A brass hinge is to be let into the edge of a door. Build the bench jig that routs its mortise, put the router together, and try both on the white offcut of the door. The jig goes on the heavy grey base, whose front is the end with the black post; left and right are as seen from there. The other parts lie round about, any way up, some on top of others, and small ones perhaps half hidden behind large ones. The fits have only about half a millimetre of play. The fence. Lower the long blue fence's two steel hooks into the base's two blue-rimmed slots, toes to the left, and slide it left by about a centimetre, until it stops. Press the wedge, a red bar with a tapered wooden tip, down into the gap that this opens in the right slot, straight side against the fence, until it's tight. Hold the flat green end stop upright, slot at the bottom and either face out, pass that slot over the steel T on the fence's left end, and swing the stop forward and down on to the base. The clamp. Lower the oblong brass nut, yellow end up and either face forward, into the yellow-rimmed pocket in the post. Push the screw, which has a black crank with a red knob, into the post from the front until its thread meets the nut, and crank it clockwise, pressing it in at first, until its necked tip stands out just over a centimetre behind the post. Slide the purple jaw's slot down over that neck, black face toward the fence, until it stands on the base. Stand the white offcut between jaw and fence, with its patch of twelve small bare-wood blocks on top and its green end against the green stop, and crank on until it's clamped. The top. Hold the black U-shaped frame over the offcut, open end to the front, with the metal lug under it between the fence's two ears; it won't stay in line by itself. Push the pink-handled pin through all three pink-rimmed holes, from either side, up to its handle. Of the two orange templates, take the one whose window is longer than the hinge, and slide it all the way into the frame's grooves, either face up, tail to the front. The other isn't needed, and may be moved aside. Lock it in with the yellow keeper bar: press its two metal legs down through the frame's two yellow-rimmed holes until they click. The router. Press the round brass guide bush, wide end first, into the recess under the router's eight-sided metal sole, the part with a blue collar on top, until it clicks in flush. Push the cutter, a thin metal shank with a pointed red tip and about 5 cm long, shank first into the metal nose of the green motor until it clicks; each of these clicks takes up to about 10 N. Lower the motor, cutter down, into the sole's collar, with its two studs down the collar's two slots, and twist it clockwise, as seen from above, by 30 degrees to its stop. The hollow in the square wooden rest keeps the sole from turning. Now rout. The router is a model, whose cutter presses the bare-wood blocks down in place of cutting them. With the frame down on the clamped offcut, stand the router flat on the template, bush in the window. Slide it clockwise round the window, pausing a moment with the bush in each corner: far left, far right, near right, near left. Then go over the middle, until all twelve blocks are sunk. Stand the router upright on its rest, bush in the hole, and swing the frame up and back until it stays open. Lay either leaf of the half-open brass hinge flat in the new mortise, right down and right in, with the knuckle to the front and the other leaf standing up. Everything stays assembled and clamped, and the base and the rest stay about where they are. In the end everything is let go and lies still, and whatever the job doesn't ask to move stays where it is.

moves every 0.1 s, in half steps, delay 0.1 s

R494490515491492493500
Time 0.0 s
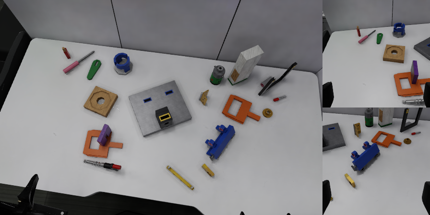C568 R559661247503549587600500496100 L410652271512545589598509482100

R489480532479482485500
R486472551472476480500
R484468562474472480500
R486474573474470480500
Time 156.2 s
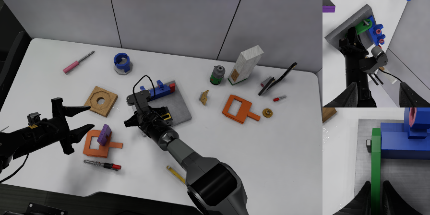C568 R480713332480585548593500537012 L449660308560559554491437577045

R494480503507498505500
R494484503509498505500
R494488501507498503500
R496492501507498503500
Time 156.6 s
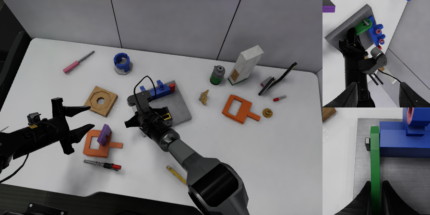C568 R481713332480585549593501537010 L449660308560559554491437577045

R498498500
R498502498
R498506498
R499512496
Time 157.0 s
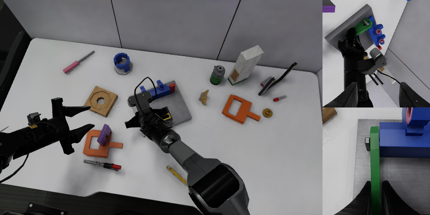C568 R481713332479583551593501537010 L449660308560559554491437577045

R498514498
R498518498
R498518498
R497516496
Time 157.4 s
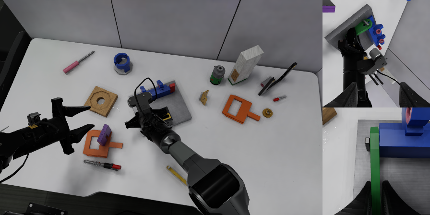C568 R481713332478583552593501537010 L449660308560559554491437577045

R497516496
R497518496
R497516496
R497516496
R497516496
R497516496
R497512496
R499506496
R499506496500498498508
R497504496500498500508
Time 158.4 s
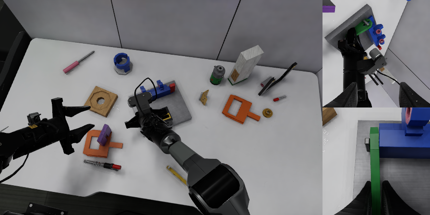C568 R481713332478583552593501537011 L449660308560559554491437577045

R499504496500498500505
R502502498
R506490489
R511476480
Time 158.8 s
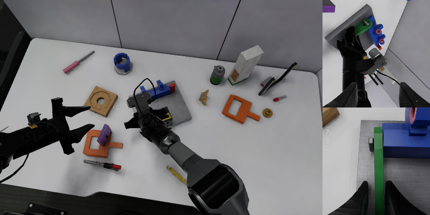C568 R480713332478583552593501538017 L449660308560559554491437577045

R513462471
R513448469502496500500
R515434469504492501521
R513420467507486503521
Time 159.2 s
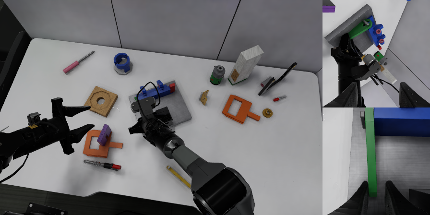C568 R485713325481586548593499537022 L449660308560559554491437577045

R516408465511480504511
R524402463513476506500
R522400460515476508500
R519402458516474510500
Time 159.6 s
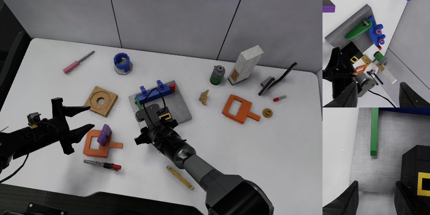C568 R491706315480588543589498546038 L449660308560559554491437577045

R516406461518476511500
R529426469515480506500
R540446475512484500500
R551460479510486496500
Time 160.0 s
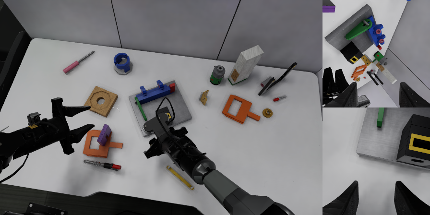C568 R498700304476588540583498555038 L449660308560559554491437577045

R533462492510490498500
R536474496506492497500
R542482499501494494500
R558492494498494488500
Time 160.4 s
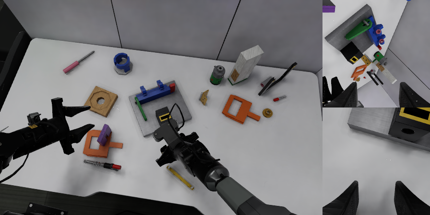C568 R507701299479591535580495560038 L449660308560559554491437577045

R543486501501496492500
R542486497501496492500
R548488494499494492500
R559492488496494488500
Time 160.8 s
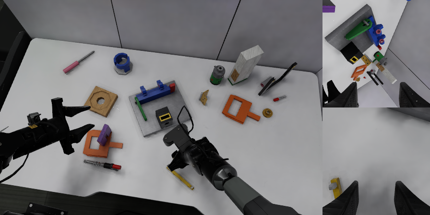C568 R517705294487596526580495560038 L449660308560559554491437577045

R544488497501494492500
R541488493499494492500
R546488486497492492500
R554490481494492491500
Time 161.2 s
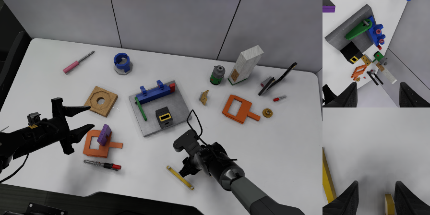C568 R526709288494599515579495562038 L449660308560559554491437577045

R543488489499492494500
R534486494499492496500
R528484497502492498500
R524482500502494498500
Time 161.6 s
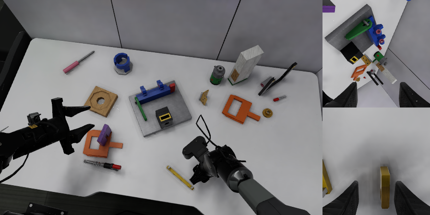C568 R534711281499600506577497564038 L449660308560559554491437577045

R521482503504494497500
R515482508506494499500
R512482512508494501500
R509480515508494501500
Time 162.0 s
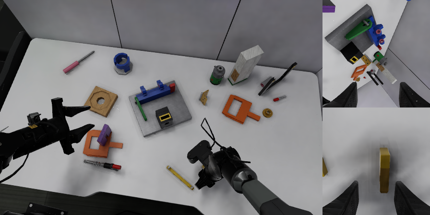C568 R539712277502600499576499565038 L449660308560559554491437577045

R507480517510496500500
R507480517510496500500
R509482517510496500500
R505482519511496502500
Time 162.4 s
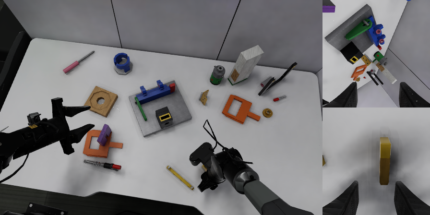C568 R541712275504600496576500565038 L449660308560559554491437577045

R500480524512494502500
R496480527515494504500
R495478529515496504500
R495478529515496504500
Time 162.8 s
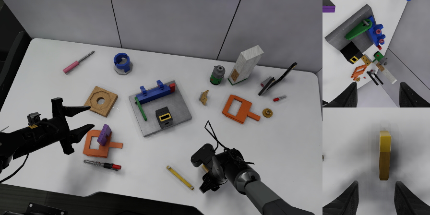C568 R542712274504600495576500565038 L449660308560559554491437577045

R495478531515496504500
R494482527512496502500
R496488523511498502500
R497492517506498501500
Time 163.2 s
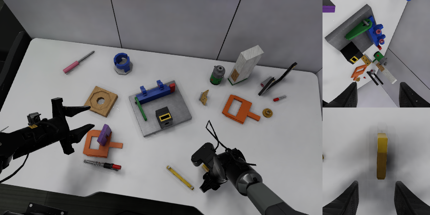C568 R542710275504600498575499566038 L449660308560559554491437577045

R496496511
R497498507
hold
hold
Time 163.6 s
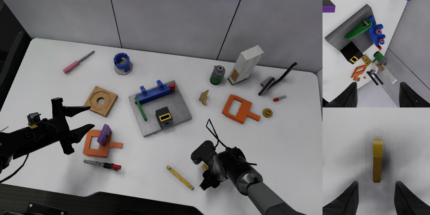C568 R541710277503600500575497567038 L449660308560559554491437577045

hold
R500516502500502502500
R498528502
R500528500
R501532494
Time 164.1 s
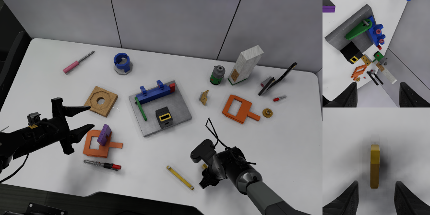C568 R541711279502600503575496567038 L449660308560559554491437577045

R502532489496502501500
R504532487
R504530487
R504530487
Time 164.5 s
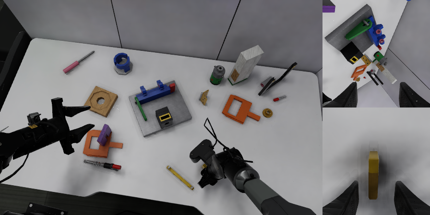C568 R540714280501600504575496566038 L449660308560559554491437577045

R504530487
R504526485496504499500
R504522485
R504518485
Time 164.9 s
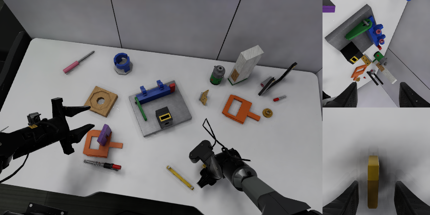C568 R540717280501600504575496566038 L449660308560559554491437577045

R504516485
R506514485494502499500
R505512483494502499500
R505512483494502499500
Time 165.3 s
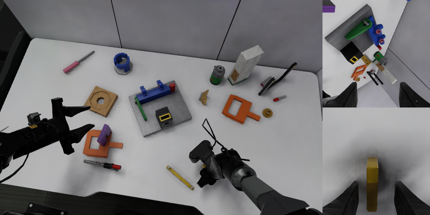C568 R540718280501600505575496566038 L449660308560559554491437577045

R505512483494502499500
R504510487
R503506491
R501502496
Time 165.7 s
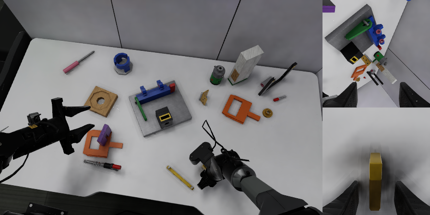C568 R541719279502600503575497566038 L449660308560559554491437577045

hold
hold
hold
R498500500500500500462
R498500500500500500462
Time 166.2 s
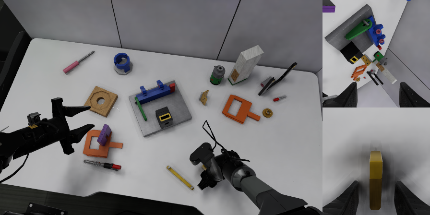C568 R541719278502600502575497566031 L449660308560559554491437577045

R500500500500500500477
R498500500500500500491
R498500500500500500491
R498500500500500500491
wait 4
R501478504502500502491 L507502493510510509489
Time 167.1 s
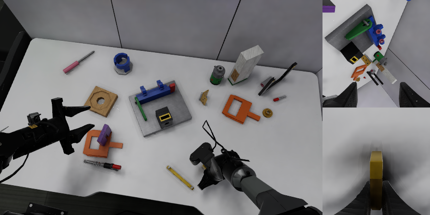C568 R541719278502600502575497566010 L449660308560559554491437577045

R499456508504498501491 L514504486517522517489
R496454535518492501491 L517504481524530524494
R491460564535486500491 L519502479529534526500
R484468584545480501491 L517500479531536527500
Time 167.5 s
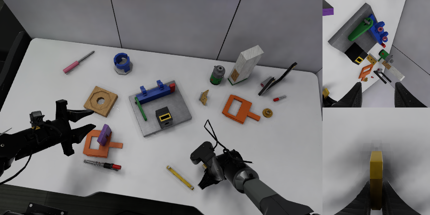C568 R541716280501600505575496566010 L451661307561560552504432573035

R475470593551476504491 L517498479531536527500
R465468591550474506491 L517496479533536527500
R458464586550472508491 L517498479533536527500
R450462575546470510491 L515498479533534525500
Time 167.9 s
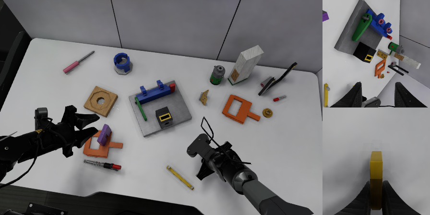C568 R537713293498596529567480571010 L454662304562561549528424559035

R443460568545470513491 L515498479533534525500
R437458557541468515491 L514496477533534525500
R429456550539468518491 L514496477533536525500
R423454539538466520491 L515496479535536525500
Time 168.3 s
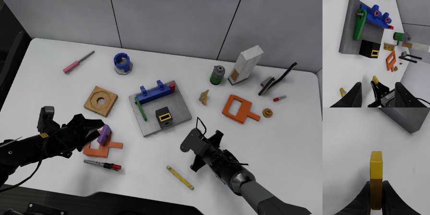C568 R529707303485586549559468574010 L456663301564561547547421539035

R420454532536464520491 L515496479535536525500
R414452521534462523491 L513496480534536523500
R413450511530460523491 L513496480534536523500
R411448499529460526491 L512496478534536523500
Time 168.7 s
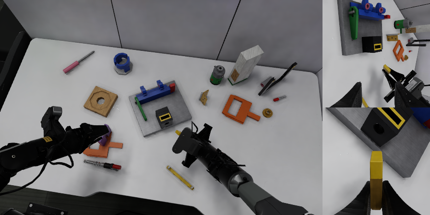C568 R517701308467573559549460578010 L458663298565562544562423515035

R409448489527460526491 L512496478534536523500
R433462489517472519491 L508496485525524514500
R436462482515472520491 L508496487527524514500
R433458475516468522491 L510496484529526515500
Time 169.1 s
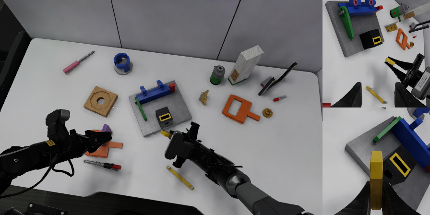C568 R505695307448561559540456581010 L460664295566562542571430493035

R445464477513472518491 L508494487524522512500
R440460470514470520491 L508494485524522512500
R436458460512468522491 L508494485527526514500
R448464466509472519491 L506494487522522512500
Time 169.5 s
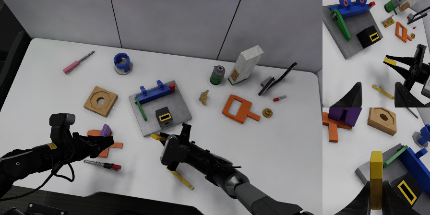C568 R496691304434552554532455583010 L461664293567562541574437476035

R446462458510470521491 L508494487525524514500
R443458449508466521491 L509494482529526513500
R452464455507472519491 L506492487524522510500
R453462447506468521491 L506492487526524512500
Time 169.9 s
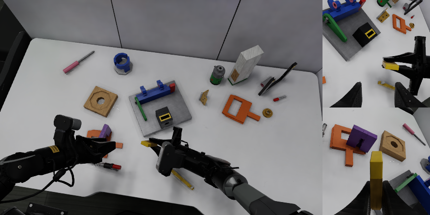C568 R488686298421543545524455586010 L463665291567563539574446459035

R453458439506466523491 L508494485529526513500
R461464448503472520491 L508494485524522510500
R463462437503468520491 L506494485524524512500
R464460431502466522491 L508494485526526512500
